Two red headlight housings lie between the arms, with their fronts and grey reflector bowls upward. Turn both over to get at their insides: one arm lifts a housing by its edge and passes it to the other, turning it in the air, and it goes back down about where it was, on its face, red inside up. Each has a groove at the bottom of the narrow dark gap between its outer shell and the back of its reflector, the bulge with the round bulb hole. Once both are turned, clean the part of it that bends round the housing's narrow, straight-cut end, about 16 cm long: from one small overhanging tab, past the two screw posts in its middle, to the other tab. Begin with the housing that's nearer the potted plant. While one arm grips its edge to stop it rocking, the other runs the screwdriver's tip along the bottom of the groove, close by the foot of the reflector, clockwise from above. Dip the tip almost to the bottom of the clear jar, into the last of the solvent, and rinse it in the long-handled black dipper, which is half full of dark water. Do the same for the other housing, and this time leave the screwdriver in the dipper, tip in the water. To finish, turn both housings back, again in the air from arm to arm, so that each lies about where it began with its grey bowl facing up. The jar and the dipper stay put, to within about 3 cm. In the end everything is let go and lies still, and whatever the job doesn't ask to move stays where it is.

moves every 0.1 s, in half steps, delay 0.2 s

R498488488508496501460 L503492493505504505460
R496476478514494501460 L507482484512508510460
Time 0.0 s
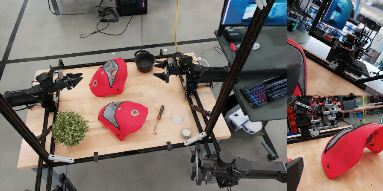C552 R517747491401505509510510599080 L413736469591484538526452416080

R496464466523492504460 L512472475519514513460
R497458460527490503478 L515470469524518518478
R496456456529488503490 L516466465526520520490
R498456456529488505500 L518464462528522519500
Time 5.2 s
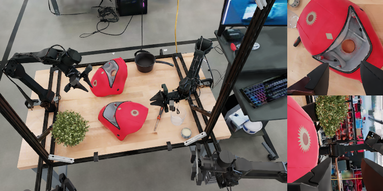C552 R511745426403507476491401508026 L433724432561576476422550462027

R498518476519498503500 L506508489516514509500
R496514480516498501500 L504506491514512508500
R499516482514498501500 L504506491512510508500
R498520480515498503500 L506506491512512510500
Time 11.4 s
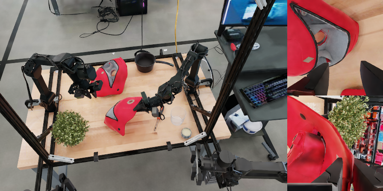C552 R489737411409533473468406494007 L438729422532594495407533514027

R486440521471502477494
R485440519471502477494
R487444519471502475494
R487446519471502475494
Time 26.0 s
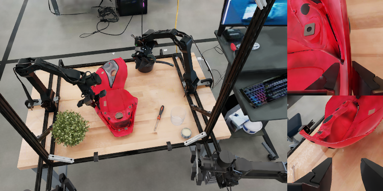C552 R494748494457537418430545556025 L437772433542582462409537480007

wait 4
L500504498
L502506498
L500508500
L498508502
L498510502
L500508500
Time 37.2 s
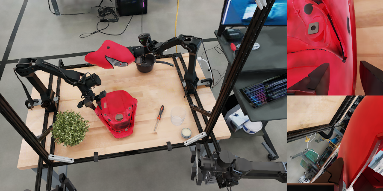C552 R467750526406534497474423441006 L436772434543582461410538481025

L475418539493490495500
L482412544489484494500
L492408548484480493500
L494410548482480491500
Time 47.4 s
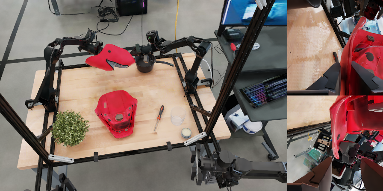C552 R481743525406534503469420448025 L445754531592520466508405468006

R524488487473532499500
R522492486474530501500
R519496484474530501500
R518498485473530499500
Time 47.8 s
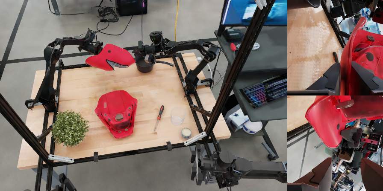C552 R487739522408536518460413470025 L445754531592520466508405468006

R517502483473530499500
R518506485474532501500
R519510482474532501500
R519512482473532499500
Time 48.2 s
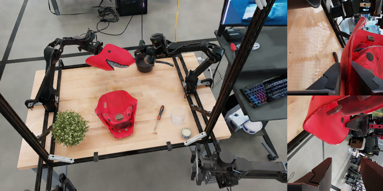C552 R490738518413539530457410495025 L445754531592520466508405468006

R519514480475532498500
R518512478476532500500
R518514478476532500500
R518516476476532500500
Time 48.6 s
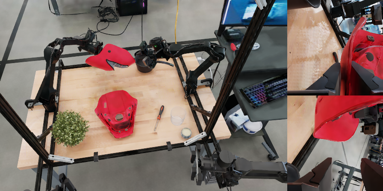C552 R494740514421545542459411519025 L445754531592520466508405468006

R518516474476532500500
R518516474478532500500
R517516472478532502500
R517518472476532502500
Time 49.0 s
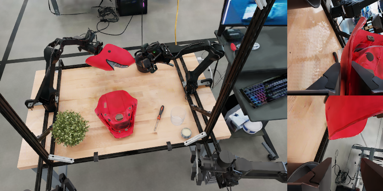C552 R498741508431552551467415541025 L445754531592520466508405468006

R515518473476532502500
R515518473476532502500
R513518473478532504500
R513518473478532504500
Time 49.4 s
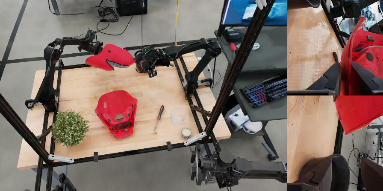C552 R501744502442558557481422560025 L445754531592520466508405468006

R514516475480532504500
R514514477482528501500
R510512486488520500500
R508510488492518501500
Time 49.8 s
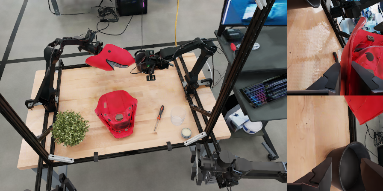C552 R503746497452564560498431573025 L445754531592520466508405468006

R508508488494516501500
R508506490494516501500
R507506493494514499500
R505506495498508498500
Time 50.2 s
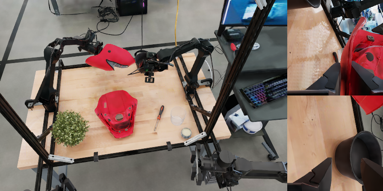C552 R504747494458567561508435576025 L445754531592520466508405468006

R505506495498508500500
R507506495498510500500
R507504493496514501500
R505504495498508500500
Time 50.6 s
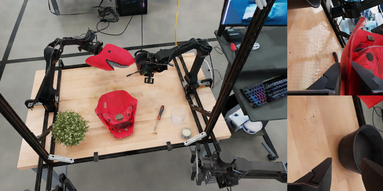C552 R505748493462568562514437577025 L445754531592520466508405468006

R502504500
hold
hold
hold
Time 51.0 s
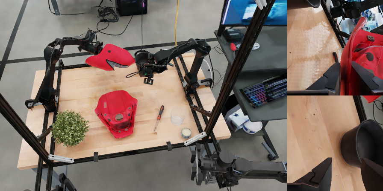C552 R506748492464569563517438577025 L445754531592520466508405468006

hold
hold
R503506495494506499518 L500502502504500501495
R506512491486510501518 L498504502511500502495
R509516484478516502511 L496504503515500503495
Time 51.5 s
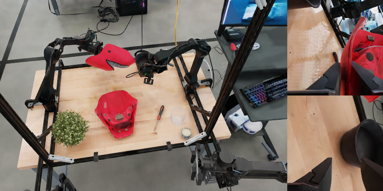C552 R506749492465569563517439577032 L445754531592520466509406468006

R511518480474520503500 L495506505517498505495
R513518479472524503500 L497504505517500503495
R513518479472524503500 L496504503515500503495
R510514486482516501500 L496504503511500502495
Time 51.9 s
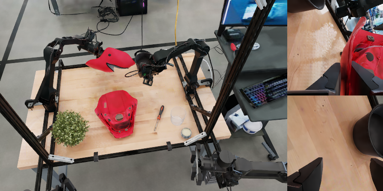C552 R508752489471578555529452583043 L444755532592525469511410459006

R509512484482516501500 L496504503511500502495
R511514482478522500500 L496506501513500504495
R509512484482518499500 L498504500511502502495
R511512484484518499500 L496506503511502504495
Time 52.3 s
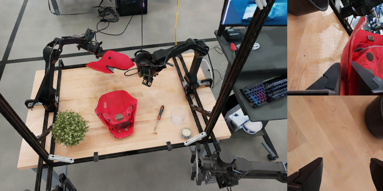C552 R511755485478586547542465584043 L443755533591529470512414451006

R513514481480520500500 L496504503513500504495
R511510484482518501500 L496504503511500502495
R511512484482518499500 L496506501511502502495
R513514483482522499500 L496506501511502504495
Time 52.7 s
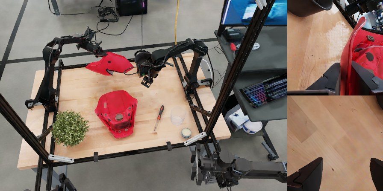C552 R513757482484591539553474581043 L443756533590533472513418445006

R512510486484518499500 L496504503511502504495
R511512484484518499500 L497506505511500504495
R513514481481520497500 L496506503513502504495
R511512484484520499500 L496506501511502502495
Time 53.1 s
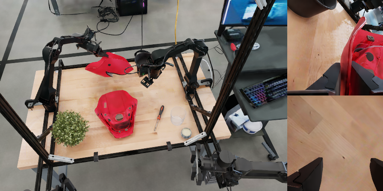C552 R515759479489594531562482577043 L442757533589537473514422439006

R511512484484518499500 L496504503511502502495
R515516481479520498500 L496506503511500504495
R511512484482518499500 L498504502511502504495
R509512482484520499500 L496504503511502504495
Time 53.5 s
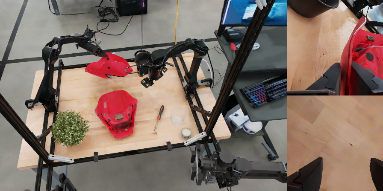C552 R518762475494598520573491568043 L441758534588540475515427433006

R513514479481522497500 L496506503513502504495
R511512484483518497500 L498506500511500502495
R511512484482518499500 L498506500511502502495
R511514480480522500500 L496502503513502504495
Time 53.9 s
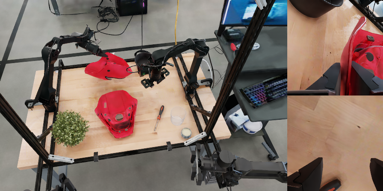C552 R520764471498600508581497558043 L440758534587544477515433428006

R509512482482520499500 L496502503509502504495
R509512482484518499500 L496504503511502504495
R511514480479520498500 L496502503513502504495
R509512482483518497500 L496504503511500504495
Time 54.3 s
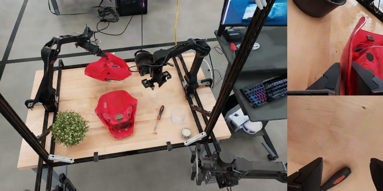C552 R522767469498600498588503547043 L440758534586547479515437423006

R509510482482520499500 L496502503511500504495
R511514480480522500500 L494500503513502504495
R509512484484518499500 L496500501511502504495
R507510482484518499500 L496500501511502504495
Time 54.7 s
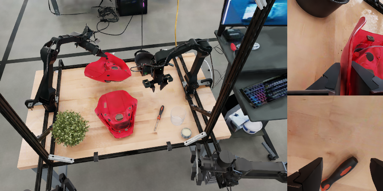C552 R524769465498599484594507532043 L439758535584551482516444419006

R509514480479524498500 L496498503513502506495
R507510484484518499500 L498498502509502504495
R507510484484518499500 L496500503511500504495
R509512480479522498500 L494502503513500504495
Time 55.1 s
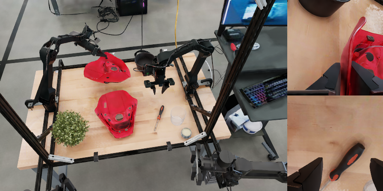C552 R525771461496596473598509517043 L439758535582554485516451414006

R507510484483518497500 L496502503509500504495
R506508487484516499500 L494502503509502504495
R508510486482518499500 L496502503511502504495
R507510484483518497500 L496502503511502504495
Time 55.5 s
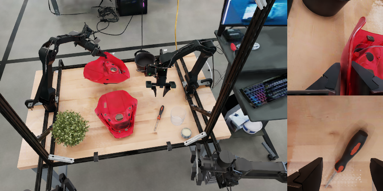C552 R526773458493593464599510505043 L438758536581557488517457412006

R508508486485516497500 L496508503509500503495
R508508486483516497500 L496512503506500501495
R508508486483516497500 L498514500507500503495
R506506491487512498500 L498510502
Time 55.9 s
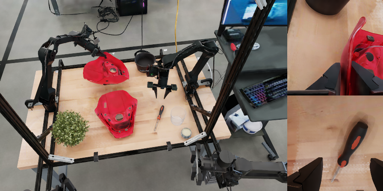C552 R528775456490588455599507491043 L437759536581559491517462409006

R505504493491510497500 L500512500
R505504493491508497500 L500512500
R505504493489508498500 L498516500502502502495
R505504495492508499500 L498514502
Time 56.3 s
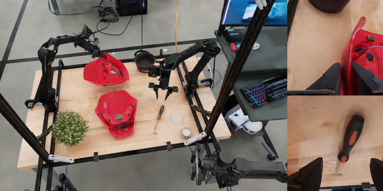C552 R529776454487585449598504482043 L437761536580560492517464408006

R505502495492506499500 L498514500
R505504495491506497500 L498514502
R503502495494504499500 L498510502
R501502496496504499500 L500510500
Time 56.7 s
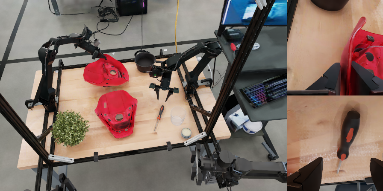C552 R530777453486582445598502478043 L437763536580560492517465408006

R503500495496504499500 L500512500
R504502497496504499500 L498514500
R502502498496504499500 L498512500500500502495
R504502497496504499500 L498512502
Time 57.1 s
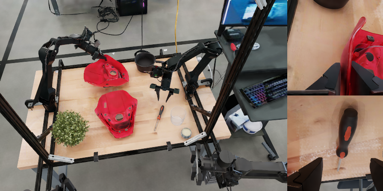C552 R531777452485581443597501475043 L437764537580560492517465408006

R503500495494504499500 L500512500
R504502497496504499500 L498512500
L498508500
hold
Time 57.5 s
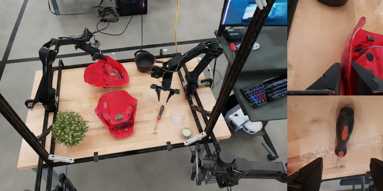C552 R531778452484579441596499472043 L437766537579560492517465408006

hold
hold
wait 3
L500498500502498502521
L500498500502498502521
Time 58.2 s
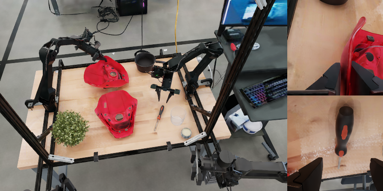C552 R531778452483579441596499472043 L437767537579561492517465408006

L486488501500500500516
L472482503
L452466503
L443454498504500501500
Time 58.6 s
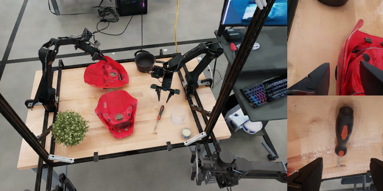C552 R531778452483579441596499472043 L434764537579560492517465408025

L465444476519502503500
L492436455533504504500
L506438444538508505500
L504442444538510507500
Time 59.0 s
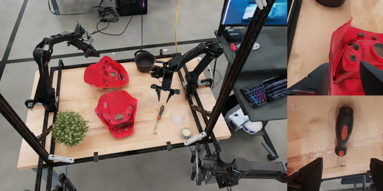C552 R531778452483579441596499472043 L428753532579561497515476404025

L506450452532512508500
L509456458526512508500
L504476479513508504500
L501492494
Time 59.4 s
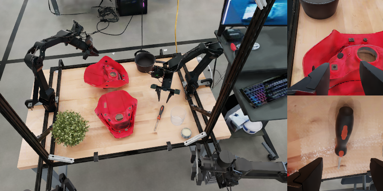C552 R531778452483579441596499472043 L429742523576564505508498400025

hold
hold
hold
hold
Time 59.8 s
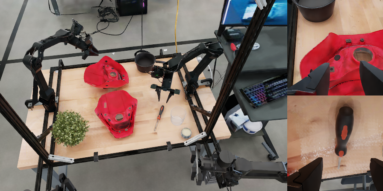C552 R531778452483579441596499472043 L429741522576565505506500400025

L506502489502504502500
L524508455505518503500
L544514405511538506500
L552520360518556507500
L550526326521570506500
L536530304523578504500
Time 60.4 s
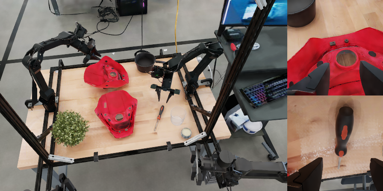C552 R531778452483579441596499472043 L436743505574567492483507402025

L515534292525584502500
L489536295524586500500
L467536309524584498500
L451534334522578496500
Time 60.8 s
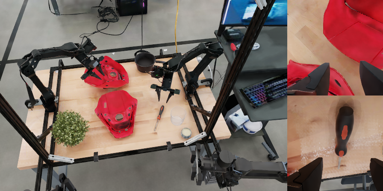C552 R531778452483579441596499472043 L440749465560572464432521430025

L447530365517568495500
L452524403511552494500
L468514445508530497500
L486506480504512499500
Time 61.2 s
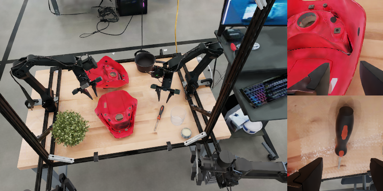C552 R531778452483579441596499472043 L430755437541575448409530472025

L497500496
hold
hold
hold
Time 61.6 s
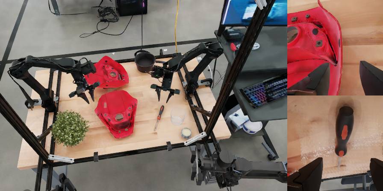C552 R531778452483579441596499472043 L429756435538576447408530477025

R499510492
R497520486498502500500
R498516488
R496518491
R496522489502502500500
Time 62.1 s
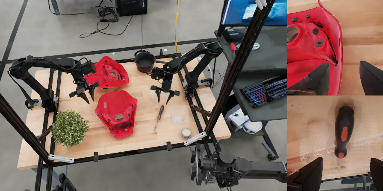C552 R531780450483578440596499471043 L429755435538576447408530477025

R498518490
R498518490
R496522491500502500500
R499518492
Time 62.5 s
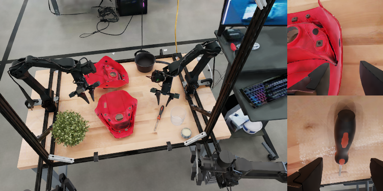C552 R530784448482579441595499470043 L429755435538576447408530477025

R499514496 L505508493
R499516494 L509516484500498500500
R497518494 L511520484
R497514496498502500500 L511522484502498500500
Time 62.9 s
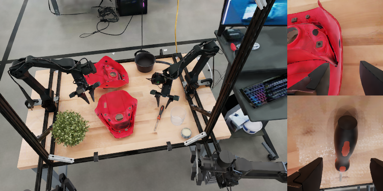C552 R530787447482579441595499470043 L429757433538576447408531477025

R500512498 L510522486
R500510498 L510522486
R500508498 L508518488
R500506500 L504512491
